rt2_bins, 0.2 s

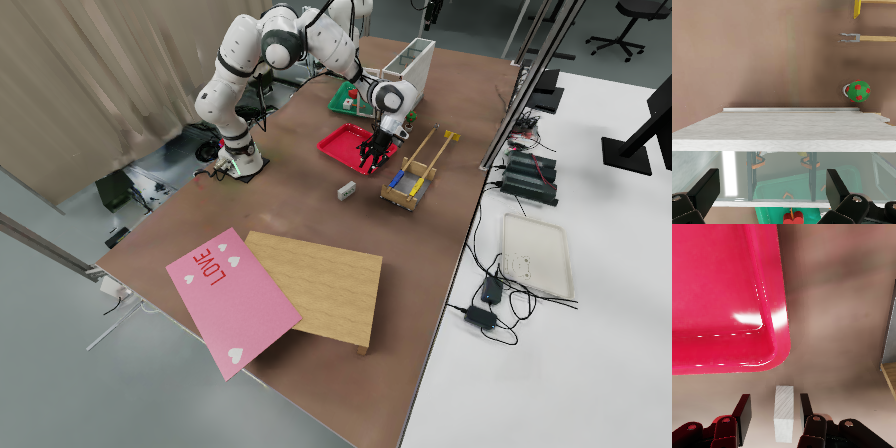R 523 -341 72, -20 -56 -80, 96 -28 -4, 44. L 519 291 403, -1 1 -100, -4 -100 -1, 87. Camera 846 -1158 864, -30 51 -81, 87 48 -2

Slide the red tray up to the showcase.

0 137 159 129 180 116 130 127 128 128 128 128 128 128 0
